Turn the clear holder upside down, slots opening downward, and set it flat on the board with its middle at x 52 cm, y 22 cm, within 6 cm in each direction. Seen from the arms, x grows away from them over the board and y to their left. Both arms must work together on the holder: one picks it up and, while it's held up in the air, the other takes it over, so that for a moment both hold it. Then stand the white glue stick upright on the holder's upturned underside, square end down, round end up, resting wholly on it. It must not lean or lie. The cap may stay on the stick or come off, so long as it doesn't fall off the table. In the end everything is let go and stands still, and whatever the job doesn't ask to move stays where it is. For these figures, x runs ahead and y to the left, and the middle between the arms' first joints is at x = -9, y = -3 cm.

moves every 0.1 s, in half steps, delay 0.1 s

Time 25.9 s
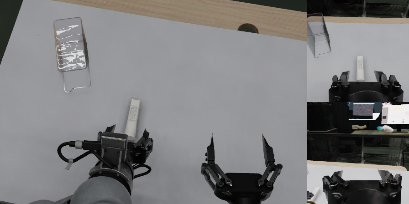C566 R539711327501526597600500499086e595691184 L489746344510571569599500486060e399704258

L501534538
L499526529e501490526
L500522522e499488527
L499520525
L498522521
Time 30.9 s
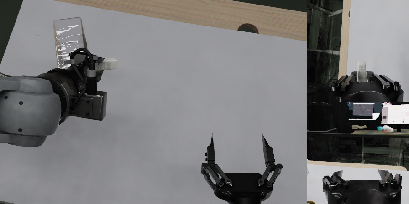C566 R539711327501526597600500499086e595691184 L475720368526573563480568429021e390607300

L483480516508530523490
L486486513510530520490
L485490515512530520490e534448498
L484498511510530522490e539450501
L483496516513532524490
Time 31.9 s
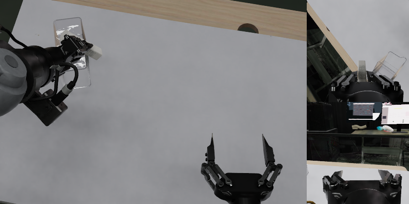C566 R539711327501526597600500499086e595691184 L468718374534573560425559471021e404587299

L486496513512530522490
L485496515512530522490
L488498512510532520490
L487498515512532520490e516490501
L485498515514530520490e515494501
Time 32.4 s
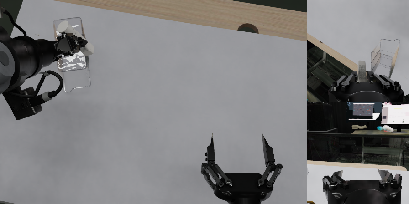C566 R539711327501526597600500499086e595691184 L465718377537573557411546498021e410583300

L486498513514530518490
L488498510514530518490
L486498513514530518490
L486498513514532520490
L487500515514532520490e503502504
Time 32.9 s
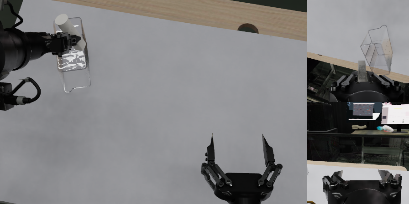C566 R539711327501526597600500499086e595691184 L462717380541573555409529529021e414582301

L486500513514530518490e494506503
L486504513514528518490
L488508510514530518490
L491516508511526514490e496516509
L489520506508518511490e481520508
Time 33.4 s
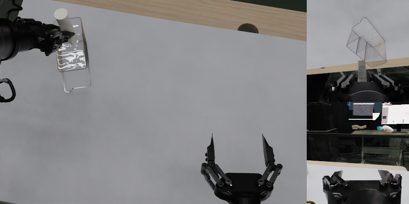C566 R539711327501526597600500499086e595691184 L459719383544573553417509556021e416583302

L495516505507512507490
L499514504505512507490
L498512500503508504490
L498512500503508504490e476516501
L500514500503508506490e472518501
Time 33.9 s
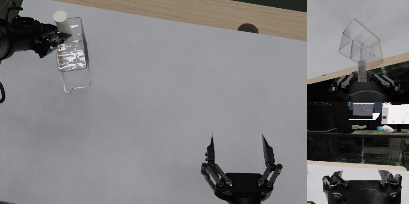C566 R539711327501526597600500499086e595691184 L457722384545573552423502564021e414586304

L501510504504506501490
L504506499
L502504498
L504502497
L504502497
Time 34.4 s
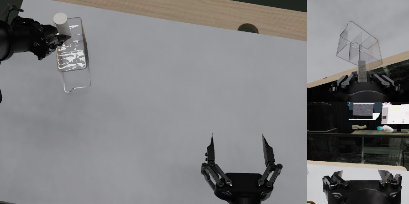C566 R539711327501526597600500499086e595691184 L457723385545572552425500566021e411589304

L504502497
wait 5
L500504500
L500508500
L500510500
L498508502
L498508502e479512498
L498510502e475514499
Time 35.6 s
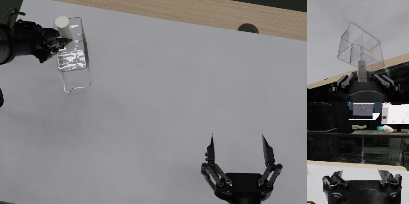C566 R539711327501526597600500499086e595691184 L457726384546572552425500566021e411591305

L498510502
L498510502
L496514499
L500500500500500500490
L500500500
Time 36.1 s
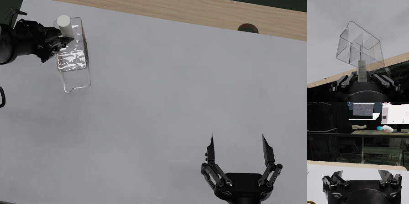C566 R539711327501526597600500499086e595691184 L458726385546571553425500566021e409592305

hold
hold
L498502498500500500534
L498502498500500500534
L498502500500500500527
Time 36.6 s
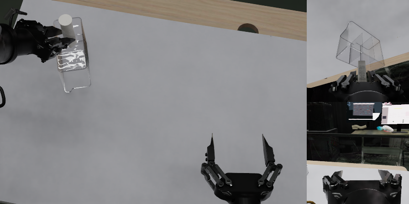C566 R539711327501526597600500499086e595691184 L458726385546571553425500566045e408592305

L500500500500500500509
hold
hold
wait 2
L492486491
L482474481
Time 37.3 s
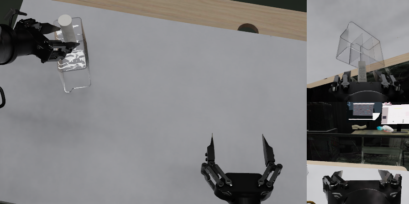C566 R539711327501526597600500499086e595691184 L457725384546572552425500566054e406589302

L470452469500500500511
L464436458500500500511
L458422453500500500514e430446420
L458416451500500500509e419452406
L467426466504498497508
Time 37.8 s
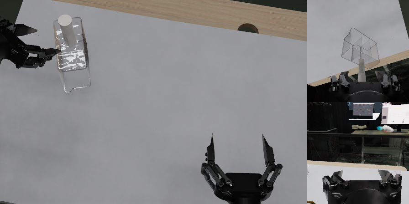C566 R539711327501526597600500499086e595691184 L447711374546572552425500566069e398581291

L479442475502498498505
L489472486
L497488496e478504482
Le480510490
L502496502
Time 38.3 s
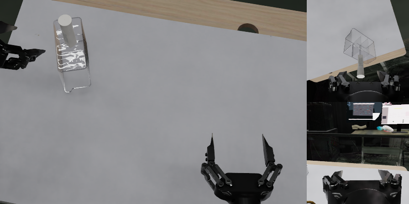C566 R539711327501526597600500499086e595691184 L445704370546572552425501566074e391576281

L503496504
hold
hold
hold
hold
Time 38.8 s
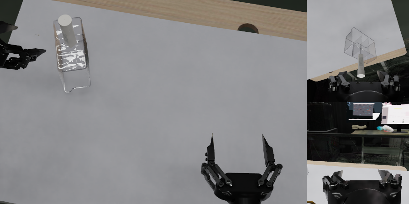C566 R539711327501526597600500499086e595691184 L445704370546572552425500566074e390577281

hold
hold
hold
hold
hold
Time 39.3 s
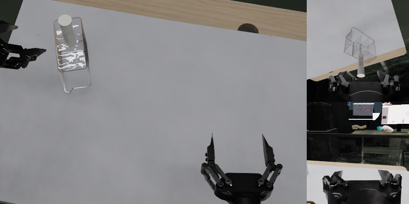C566 R539711327501526597600500499086e595691184 L445703370546572552425500566074e390577281

hold
hold
hold
hold
hold
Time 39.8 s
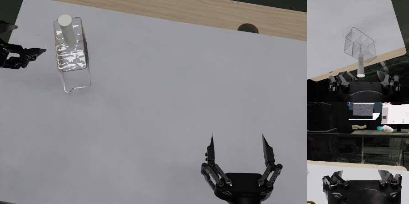C566 R539711327501526597600500499086e595691184 L445703370546572552425500566074e390577281

done
